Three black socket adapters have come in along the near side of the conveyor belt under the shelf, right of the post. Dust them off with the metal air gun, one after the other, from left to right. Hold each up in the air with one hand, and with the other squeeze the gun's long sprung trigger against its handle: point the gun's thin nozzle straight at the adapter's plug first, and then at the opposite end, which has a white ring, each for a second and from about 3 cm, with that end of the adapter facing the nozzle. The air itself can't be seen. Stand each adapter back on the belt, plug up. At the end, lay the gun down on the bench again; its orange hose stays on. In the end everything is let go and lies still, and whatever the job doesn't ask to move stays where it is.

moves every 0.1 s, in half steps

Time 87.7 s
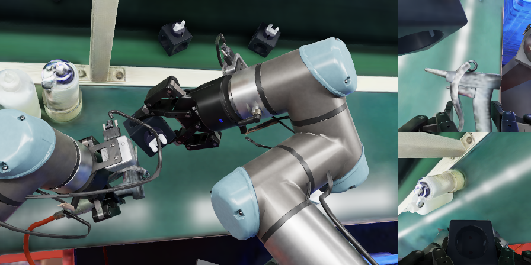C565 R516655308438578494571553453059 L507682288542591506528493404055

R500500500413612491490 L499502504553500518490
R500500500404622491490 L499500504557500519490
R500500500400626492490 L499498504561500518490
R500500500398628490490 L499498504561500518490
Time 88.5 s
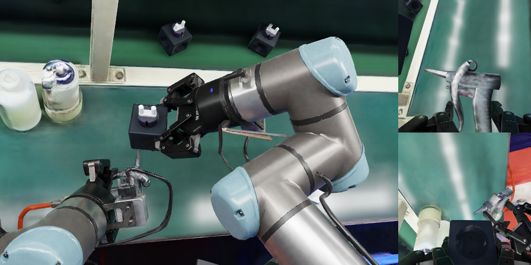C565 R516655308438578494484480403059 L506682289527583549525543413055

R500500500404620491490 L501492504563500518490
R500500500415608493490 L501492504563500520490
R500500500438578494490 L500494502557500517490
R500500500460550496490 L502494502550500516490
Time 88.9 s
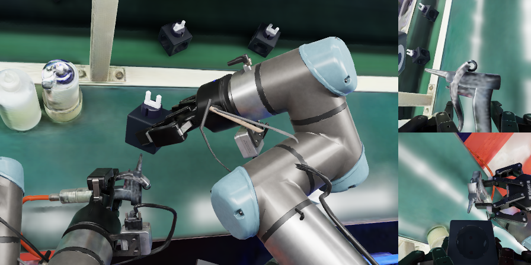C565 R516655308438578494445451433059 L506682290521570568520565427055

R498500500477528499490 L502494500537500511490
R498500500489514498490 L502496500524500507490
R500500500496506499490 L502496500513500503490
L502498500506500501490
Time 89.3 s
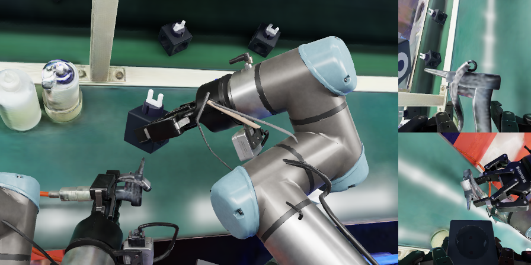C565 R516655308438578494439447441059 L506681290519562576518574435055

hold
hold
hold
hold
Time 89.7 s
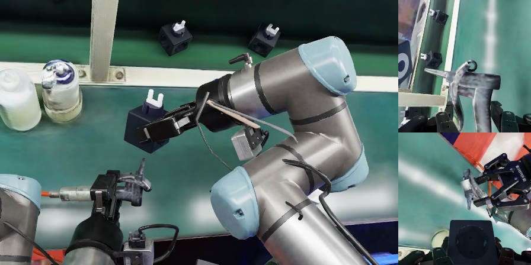C565 R516655308438578494438447442059 L506681290519561577518575436055

hold
hold
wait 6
R501500514500502502490
R510498547507506503490
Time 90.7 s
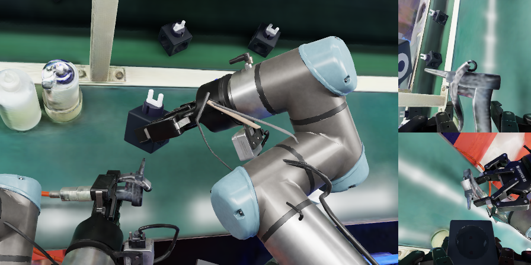C565 R516655308438578494439447441059 L507681290519561577518575436055

R523498602513510505490
R548500668524516507490
R588508731532522508490
R579508698527518505490
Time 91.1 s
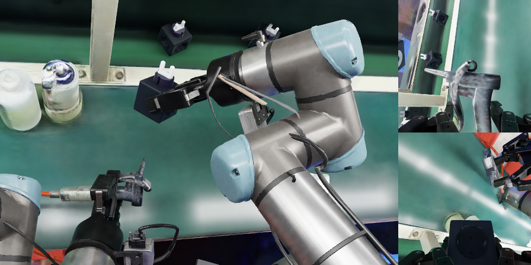C565 R521655325436577504437450441059 L507681290519561577518575436055

R625522736535522503490
R603520675527516501490
R658538717535522499490
R630532666526516499490
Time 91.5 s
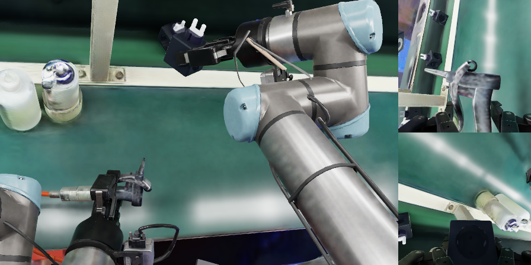C565 R535657350436574519432457440059 L507681290519561577518575436055

R699556705536522495490
R662546655528518496490
R737574682537524490490
R691560635527518492490
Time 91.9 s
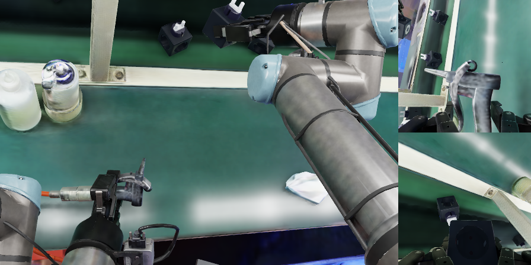C565 R556663372440572534426466441059 L507681290519561577518575436055

R767590650534524487490
R712572608527518491490
R781600608532522485490
R719580576524518487490
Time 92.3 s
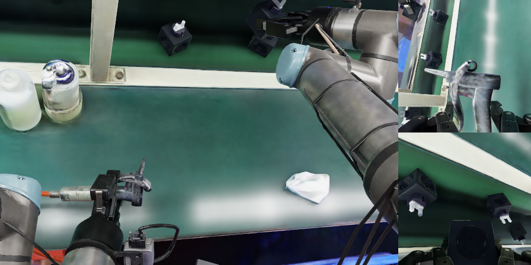C565 R585673387447569548420477444059 L507681290519561577518575436055

R777606566529522482490
R713584542522516485490
R755604530525520481490
R691580516518514486490
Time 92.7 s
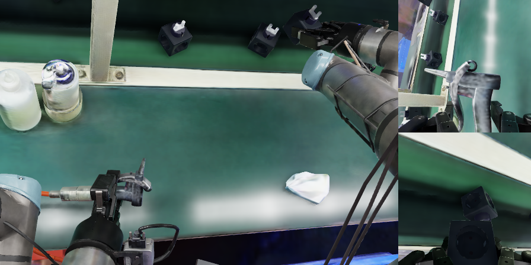C565 R614684394455567559415488449059 L507681290519561577518575436055

R715592503519516484490
R706590491517516484490
R679580486515514485490
R630558486510510490490
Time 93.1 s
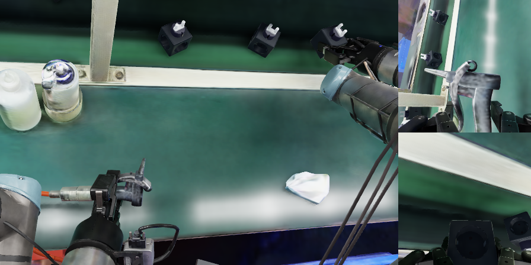C565 R638694393464565567411497454059 L507681290519561577518575436055

R580538490507506493490
R542522494
R520512498
R510506498
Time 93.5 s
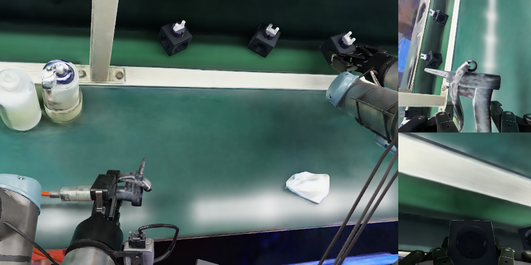C565 R645697393466565569410500456059 L506681290519561577518575436055

R504504499
hold
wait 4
R498506511
R496512521
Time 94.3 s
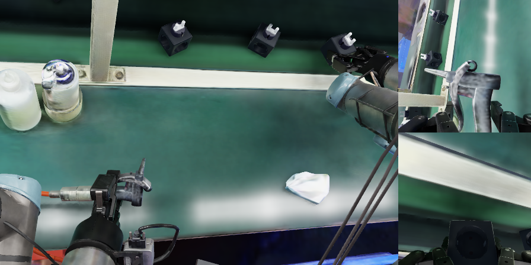C565 R645698393467564569410501456059 L506681290519561577518575436055

R497512523
R497520525
R497526525
R497532527
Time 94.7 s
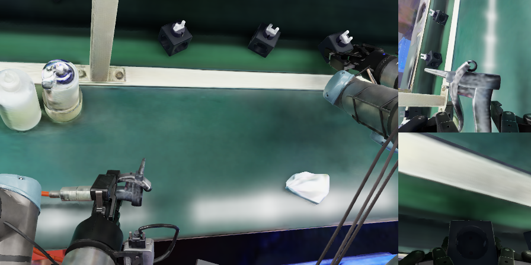C565 R645700396467565569410501456059 L506681290519561577518575436055

R497532525
R498536521
R499540515
R498534511
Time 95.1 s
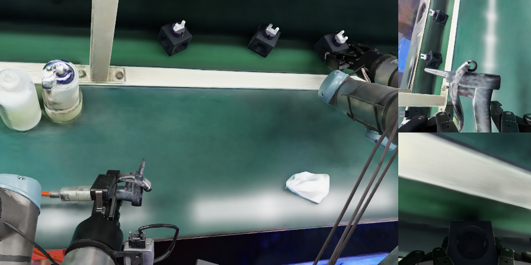C565 R645705398467565569410501456059 L506681290519561577518575436055

R499524506500500500529
R499514504500500500529
R498508502500500500529
R498504502500500500529
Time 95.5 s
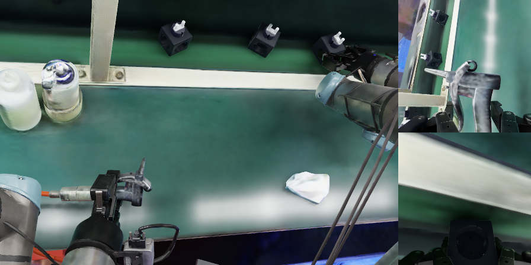C565 R645707399467565569410501456067 L506681290519561577518575436055

R500502502500500500528
R500500500500500500513
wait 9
R507482484
R516464468
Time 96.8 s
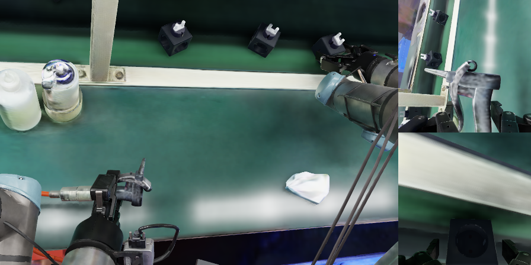C565 R645707398467565569410501456087 L506681290519561577518575436055

R527438443
R537416423
R541412418
R539414421
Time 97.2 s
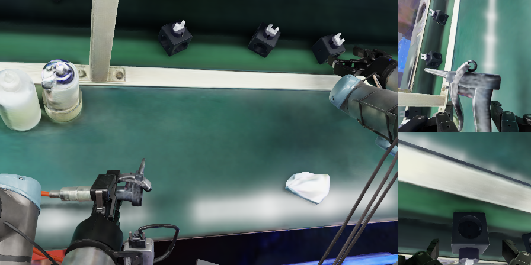C565 R649698390467565569410501456087 L506681290519561577518575436055

R529436441
R519458462
R510478478
R506490489
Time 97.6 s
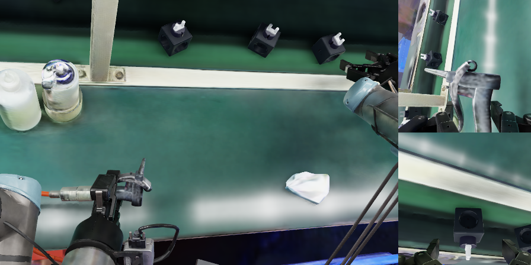C565 R651692384467565569410501456087 L506681290519561577518575436055

R503496495
hold
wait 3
L499504504498498498490
L492514512489488496490
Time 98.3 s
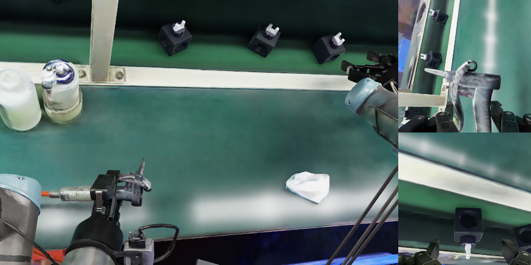C565 R652691384467565569410501456087 L506681290519561577518575436055

L484532522478474490490
L473548530462454483490
L462564534448436476490
L452574534436416468490
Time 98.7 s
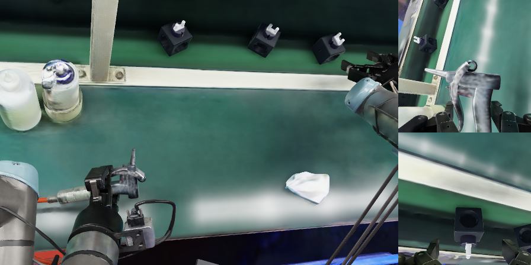C565 R652691384467564569410501456087 L504687293510571570533564430055

L445576530427398462490
L440574518422382459490
L442564506420370457490
L450552494422364457490
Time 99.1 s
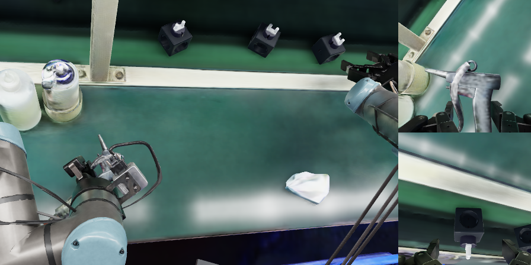C565 R652692384467565569410501456087 L496696296497589545572534440055

L460536484425362460490
L471520477431368463490
L483506477438380468490
L494498479450398473490
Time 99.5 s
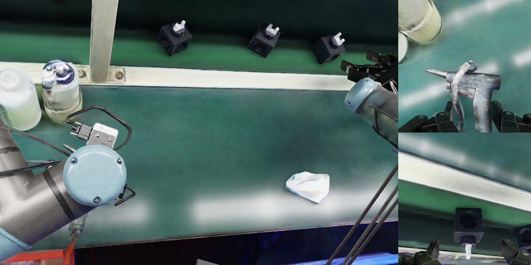C565 R652692384467565569410501456087 L492700293495599514598508482055

L499494484463424481490
L502494489477450486490
L503494493486472493490
L502496498493486495490
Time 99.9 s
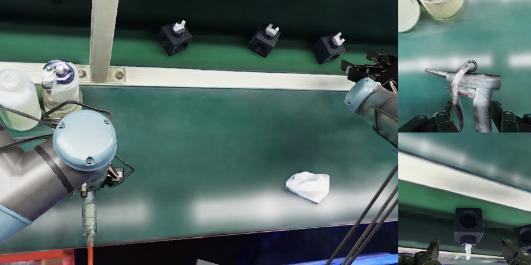C565 R652692384467565569410501456087 L492699292499600501600501506055

L502496500496492499490
hold
L502510502
L500522502
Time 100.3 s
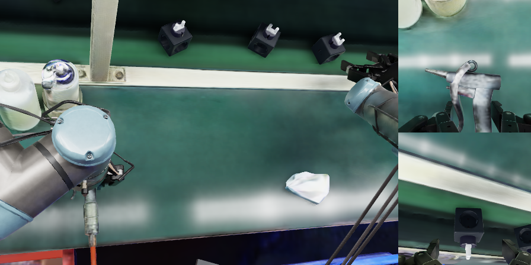C565 R652692384467565569410501456087 L492699292500600500600500509055

L500532500
L498542500
L498546498
L498548498
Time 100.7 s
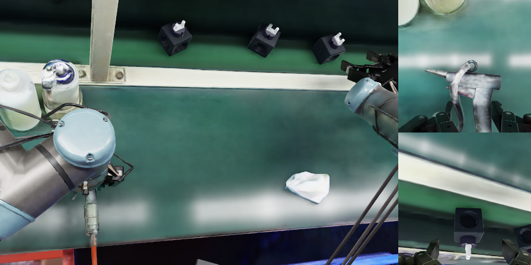C565 R652692384467565569410501456087 L492703292500600500600500510055

L498550498
L498544498
L500546498
L500546498
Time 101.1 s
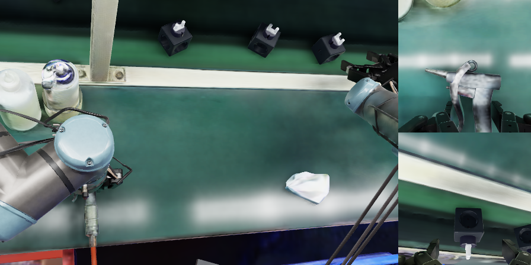C565 R652692384467565569410501456087 L492709292500600500600500510055

L500544498
L498534498502502500534
L498524498502502500534
L498514498502502500534
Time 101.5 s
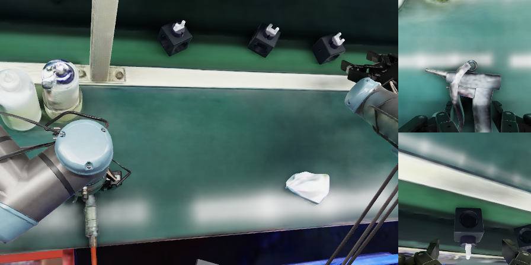C565 R652692384467565569410501456087 L492713292500600500600500510056

L498508498500502500534
L498506498500502500530
L498504498500502502514
L498504498
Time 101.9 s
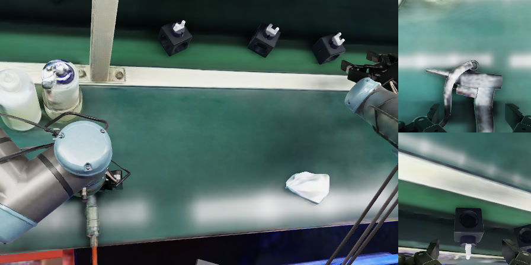C565 R652692384467565569410501456087 L492713292500600500600500509088

hold
hold
hold
hold
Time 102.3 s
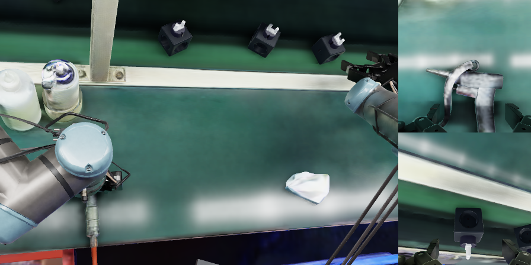C565 R652692384467565569410501456087 L492714292499600500600501509088

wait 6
L502470500
L502444500
L502400500
L500366500
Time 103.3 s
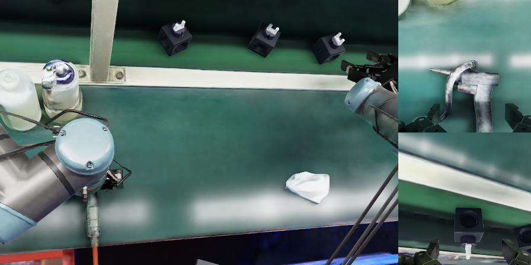C565 R652692384467565569410501456087 L492708292499600500600501509088

L500358500
L500360498
L498398498
L498432498
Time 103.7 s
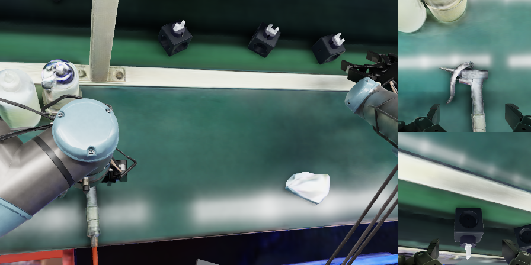C565 R652692384467565569410501456087 L492692292500600500600500509088

L498462498
L500482500
L500492500
hold
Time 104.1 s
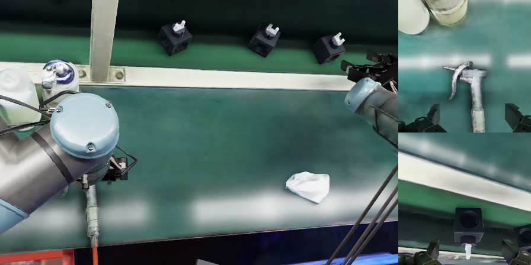C565 R652692384467565569410501456087 L492689292500600500600500509088

hold
hold
hold
hold
